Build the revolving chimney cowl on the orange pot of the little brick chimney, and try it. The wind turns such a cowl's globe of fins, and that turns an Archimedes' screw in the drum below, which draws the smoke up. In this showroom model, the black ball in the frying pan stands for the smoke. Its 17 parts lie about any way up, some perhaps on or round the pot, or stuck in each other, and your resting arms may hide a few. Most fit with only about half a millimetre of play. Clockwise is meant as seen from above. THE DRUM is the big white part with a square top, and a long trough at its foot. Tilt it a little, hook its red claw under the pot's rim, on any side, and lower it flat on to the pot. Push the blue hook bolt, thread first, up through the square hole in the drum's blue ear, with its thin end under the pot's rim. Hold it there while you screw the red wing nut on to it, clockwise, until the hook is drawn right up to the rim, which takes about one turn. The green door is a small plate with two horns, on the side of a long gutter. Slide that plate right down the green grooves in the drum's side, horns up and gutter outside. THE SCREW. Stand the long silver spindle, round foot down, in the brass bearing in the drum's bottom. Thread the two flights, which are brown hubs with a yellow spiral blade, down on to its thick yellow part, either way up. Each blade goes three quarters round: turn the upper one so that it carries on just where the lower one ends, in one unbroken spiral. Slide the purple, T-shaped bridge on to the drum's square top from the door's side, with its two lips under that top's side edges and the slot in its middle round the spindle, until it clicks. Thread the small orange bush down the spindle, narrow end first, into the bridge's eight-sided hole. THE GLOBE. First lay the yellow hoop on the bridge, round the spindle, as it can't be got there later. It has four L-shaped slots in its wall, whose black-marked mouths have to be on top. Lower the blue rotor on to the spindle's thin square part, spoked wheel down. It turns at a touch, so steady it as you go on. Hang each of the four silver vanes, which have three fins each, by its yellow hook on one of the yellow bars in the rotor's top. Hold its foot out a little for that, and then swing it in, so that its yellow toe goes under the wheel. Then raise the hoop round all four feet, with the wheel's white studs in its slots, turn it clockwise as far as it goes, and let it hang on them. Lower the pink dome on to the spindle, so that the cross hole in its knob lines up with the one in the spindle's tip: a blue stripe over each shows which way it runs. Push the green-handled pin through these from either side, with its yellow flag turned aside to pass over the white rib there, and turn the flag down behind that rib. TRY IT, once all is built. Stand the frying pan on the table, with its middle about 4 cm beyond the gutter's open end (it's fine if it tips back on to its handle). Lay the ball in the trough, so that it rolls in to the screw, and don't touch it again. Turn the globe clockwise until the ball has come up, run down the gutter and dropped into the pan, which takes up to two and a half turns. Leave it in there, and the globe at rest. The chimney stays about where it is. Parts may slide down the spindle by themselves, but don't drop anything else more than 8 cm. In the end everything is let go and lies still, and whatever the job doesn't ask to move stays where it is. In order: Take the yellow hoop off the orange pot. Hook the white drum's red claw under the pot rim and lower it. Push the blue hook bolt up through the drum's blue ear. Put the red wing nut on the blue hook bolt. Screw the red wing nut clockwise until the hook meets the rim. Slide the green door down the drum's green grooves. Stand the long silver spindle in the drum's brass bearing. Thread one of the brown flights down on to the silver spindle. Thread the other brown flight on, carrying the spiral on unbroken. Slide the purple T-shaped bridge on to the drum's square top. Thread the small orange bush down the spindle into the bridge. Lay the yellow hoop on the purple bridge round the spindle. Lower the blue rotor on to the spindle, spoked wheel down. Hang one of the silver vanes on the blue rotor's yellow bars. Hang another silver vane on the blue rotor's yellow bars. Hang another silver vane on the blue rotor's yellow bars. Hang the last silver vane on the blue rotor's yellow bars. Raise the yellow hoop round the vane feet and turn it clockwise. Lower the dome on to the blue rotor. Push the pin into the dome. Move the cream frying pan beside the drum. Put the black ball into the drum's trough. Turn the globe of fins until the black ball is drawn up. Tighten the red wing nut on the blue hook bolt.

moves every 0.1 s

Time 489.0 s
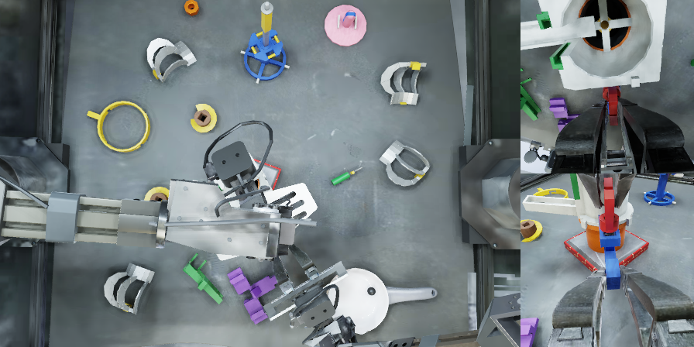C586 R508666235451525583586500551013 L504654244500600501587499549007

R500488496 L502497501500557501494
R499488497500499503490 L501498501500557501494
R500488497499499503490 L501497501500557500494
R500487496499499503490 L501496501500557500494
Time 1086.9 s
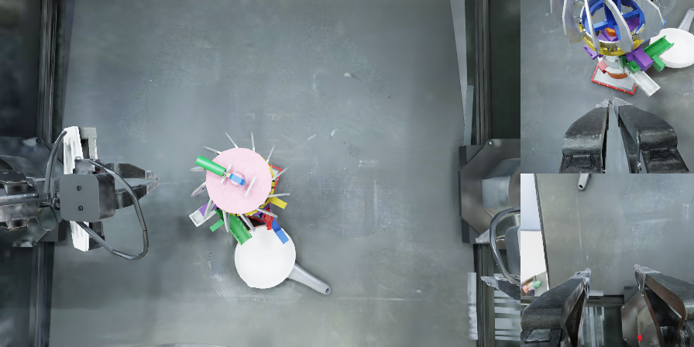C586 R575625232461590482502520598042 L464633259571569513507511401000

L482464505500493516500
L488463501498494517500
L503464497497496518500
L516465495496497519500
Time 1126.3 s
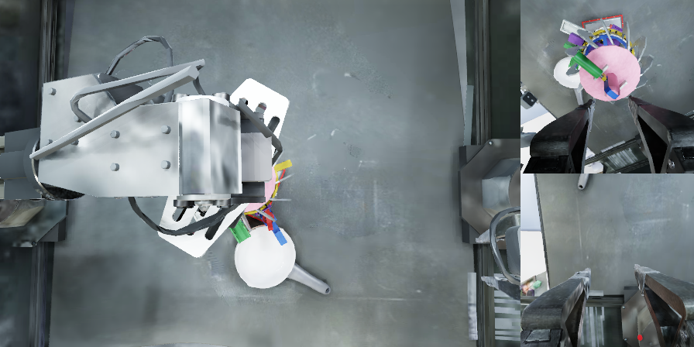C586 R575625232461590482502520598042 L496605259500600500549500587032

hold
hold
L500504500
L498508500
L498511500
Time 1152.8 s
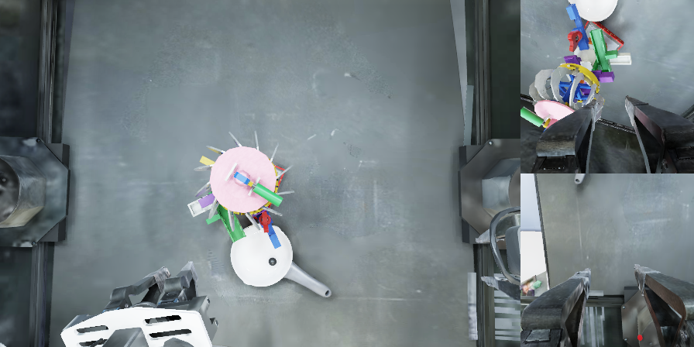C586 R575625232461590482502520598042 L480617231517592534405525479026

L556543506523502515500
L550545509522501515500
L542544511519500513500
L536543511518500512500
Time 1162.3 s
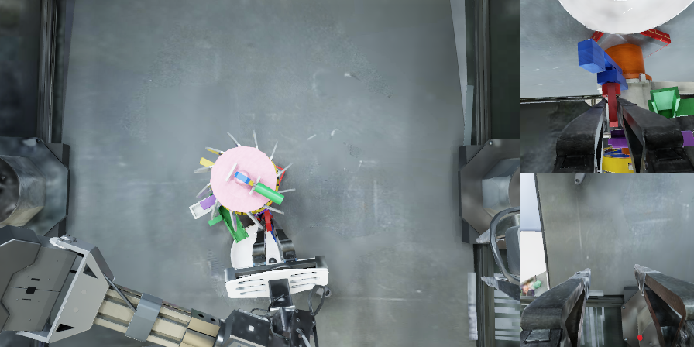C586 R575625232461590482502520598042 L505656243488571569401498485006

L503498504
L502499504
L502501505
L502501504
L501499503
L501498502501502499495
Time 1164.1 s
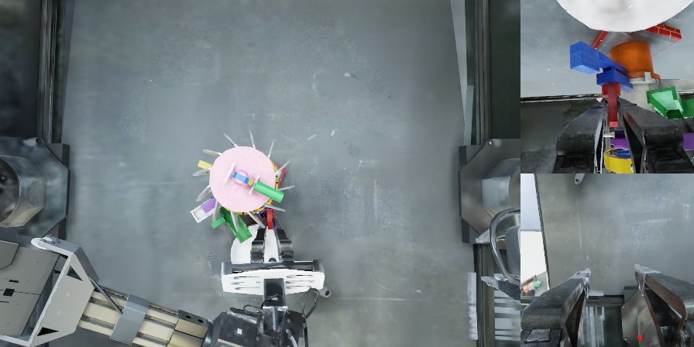C586 R575625232461590482502520598042 L506657244497571571400500496006

L498499499500504500495
L498499499500504501495
L498498499500503501495
L499498499499503500495
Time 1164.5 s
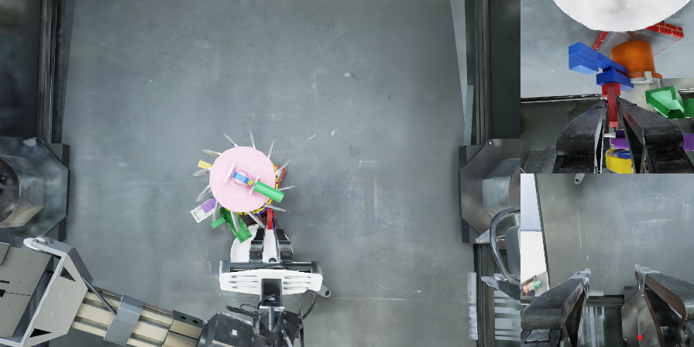C586 R575625232461590482502520598042 L506657244500571571400500499006

L498500499500504501495
L498499499500504501495
L498500499500504501495
L498499499500504500495
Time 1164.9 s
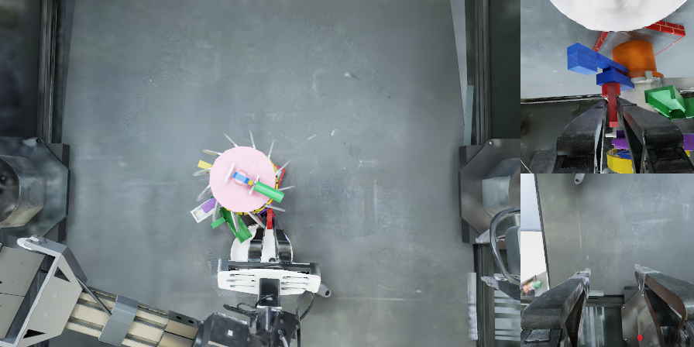C586 R575625232461590482502520598042 L506657244502571571400500503006

L497499499500504501495
L498499498500504500495
L498500498500504501495
L498500499500504501495
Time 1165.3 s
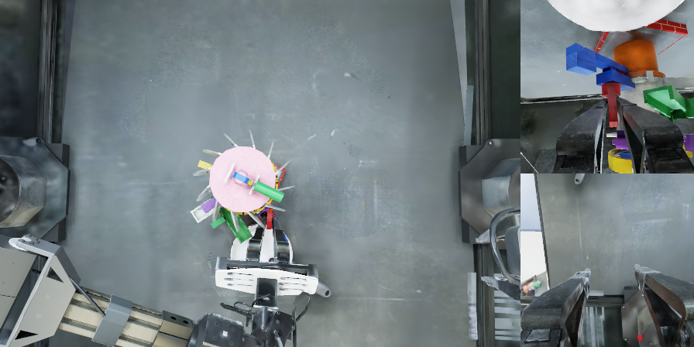C586 R575625232461590482502520598042 L506657244505571571400500506006

L498500499500504501495
L498500499500505501495
L498500499500505501495
L500500500500500500495
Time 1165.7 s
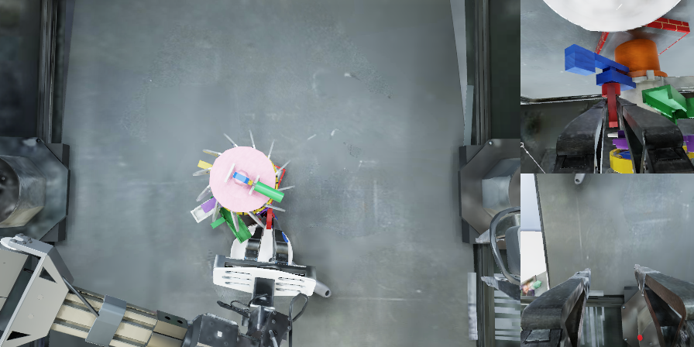C586 R575625232461590482502520598042 L506657244507571570400500510006

L500500500500500500495
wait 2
L500500500500500500520
L500500499500500500520
L500500499500500500515
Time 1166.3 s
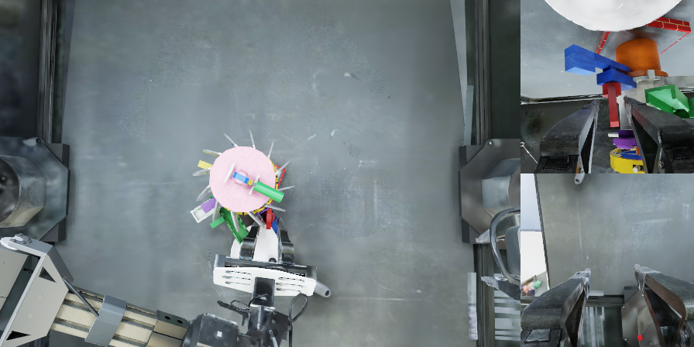C586 R575625232461590482502520598042 L506656244507571570401500510023

hold
hold
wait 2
L500495493
L500489488
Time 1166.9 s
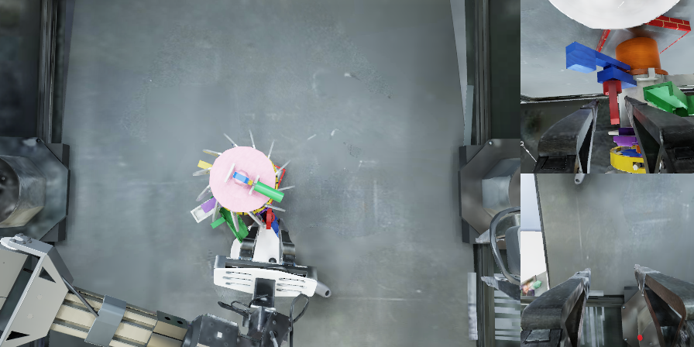C586 R575625232461590482502520598042 L506655244507571570400501509024

L498485484499500500500
L496484480
L493479479497501498500
L491474481494500497500
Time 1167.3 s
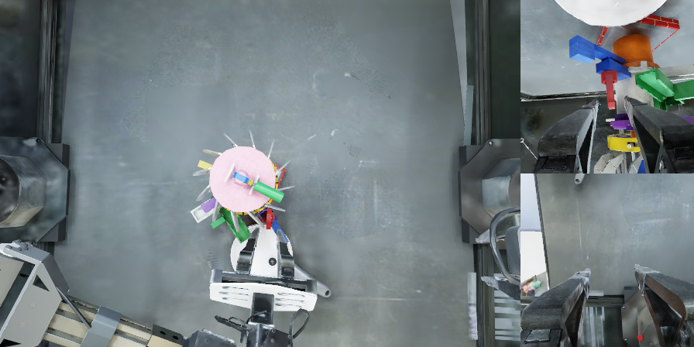C586 R575625232461590482502520598042 L505651239507572569400501509024

L484464484490500494516
L478458486487499493516
L468454490482498491509
L460454492479497490500
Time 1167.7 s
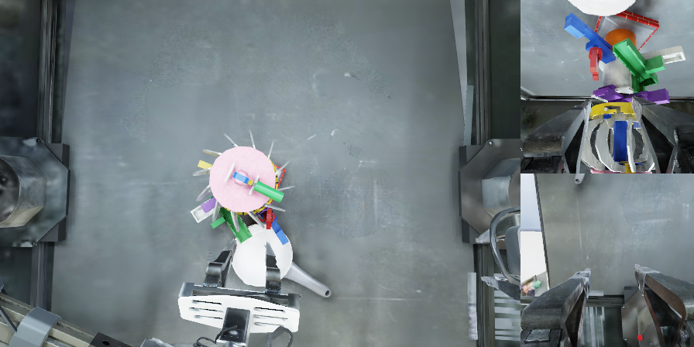C586 R575625232461590482502520598042 L497636236512582556401511505039

L453455493476496488500
L448458495475496488500
L443464494473496488500
L440469494473496488500
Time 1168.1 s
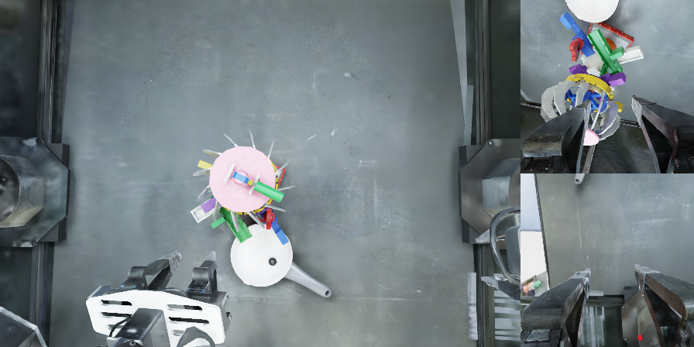C586 R575625232461590482502520598042 L481622234523591533403525496039

L438476495472495489500
L437483495472495490500
L438491495472494491500
L440497494473494492500
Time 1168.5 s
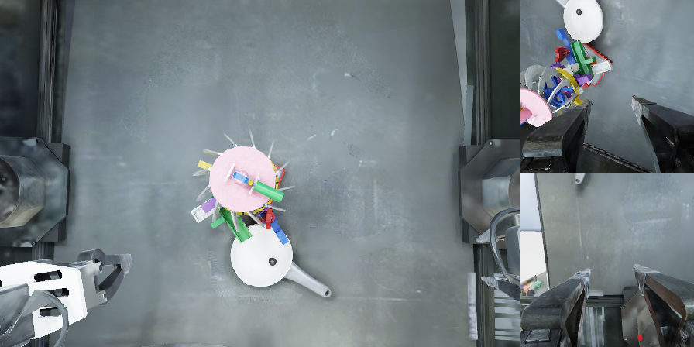C586 R575625232461590482502520598042 L456611233538592500410537478039

L446506495475493495500
L451514497478491497500
L462523500482489501500
L469528502486488504500
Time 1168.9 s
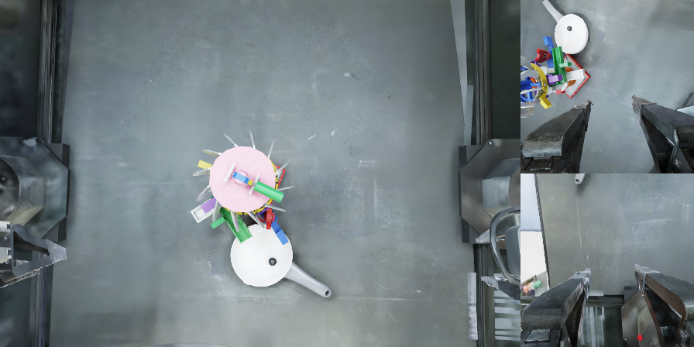C586 R575625232461590482502520598042 L439613234546587481416535459039

L478531504491487508500
L483532504494487509500
L488531505496488509500
L490529505497489509500
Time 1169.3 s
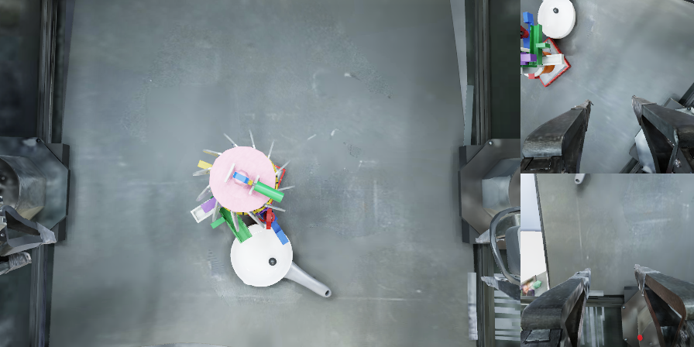C586 R575625232461590482502520598042 L432621236544588480422527444039

L495521502498493507500
L499514499500497505500
L501510498500499504500
L502509497500500504500
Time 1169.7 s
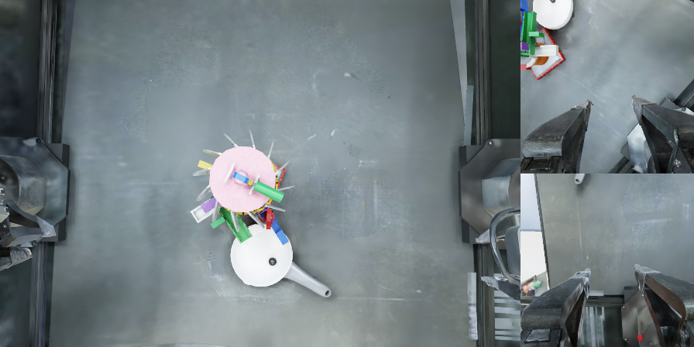C586 R575625232461590482502520598042 L431623237543588481424524440039

L502509497501500504500
L502509497501500504500
L502509497501500504500
L502509497501500504500
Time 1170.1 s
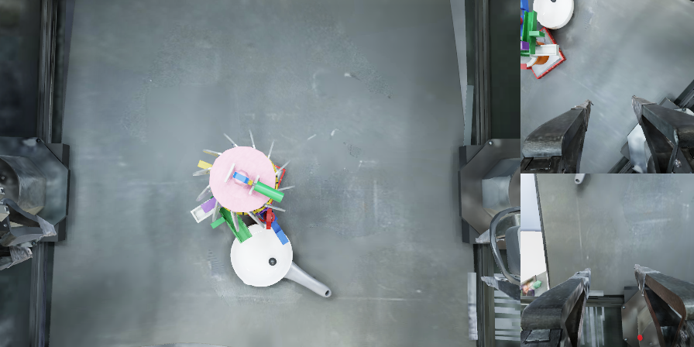C586 R575625232461590482502520598042 L431623238544588481424524439039

L502509496500501504500
L502508496500500504500
L502509496501500504500
L502509497501500504500
L502509497501501504500
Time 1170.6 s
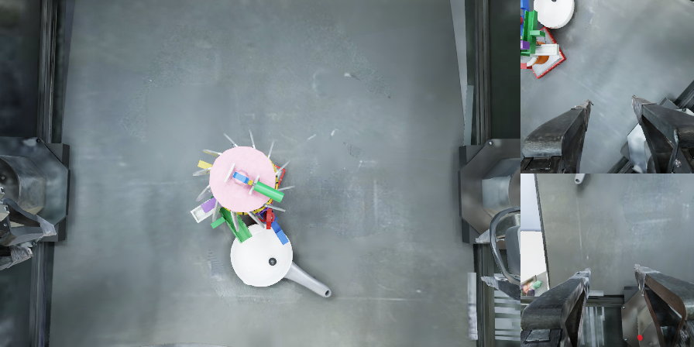C586 R575625232461590482502520598042 L431623238544588481425524439039

L501509496500501504500
L501508496500501504500
L502509496501501504500
L502509497501501504500
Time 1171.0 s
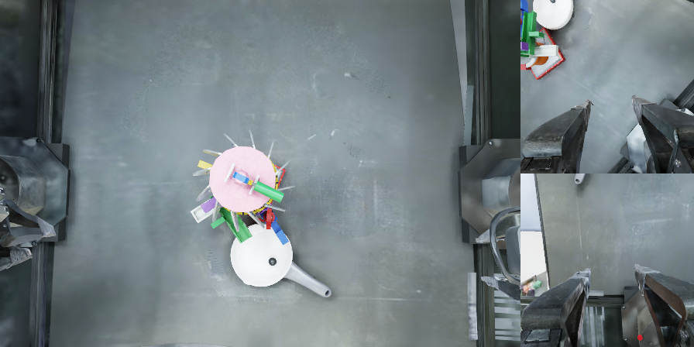C586 R575625232461590482502520598042 L431623237544588481424524439039

L502509497501500504500
L502509497501500504500
L502509497501501504500
L502509497501500504500
L502509496501500504500
L502509496501500504500
L502509496500501504500
L502509496500501505500
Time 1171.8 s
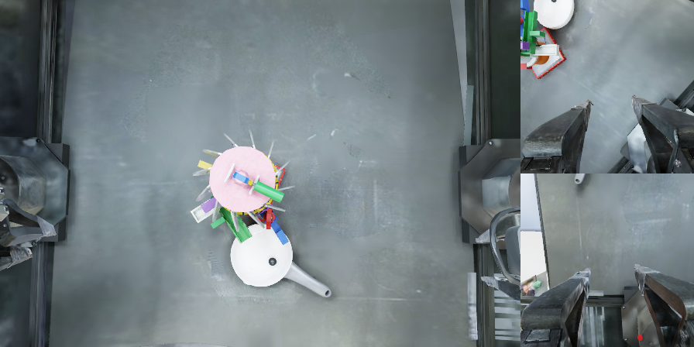C586 R575625232461590482502520598042 L431623238544588481425524439039

L502509496501501504500
L502510497501500504500
L502509497501500504500
L502509496501500504500
